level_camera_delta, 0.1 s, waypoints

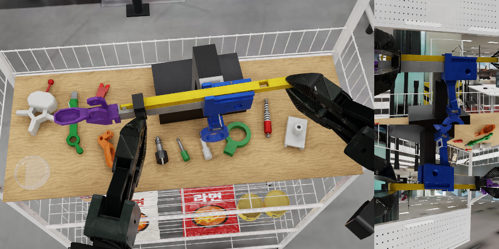R 158 556 332, -76 0 65, -1 -100 -2, 12. L -69 569 267, 19 -4 98, 1 100 4, 15. Camera 774, 0 90 43, 100 0 0

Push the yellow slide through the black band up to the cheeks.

R496500499501500501488 L500500500499501499485
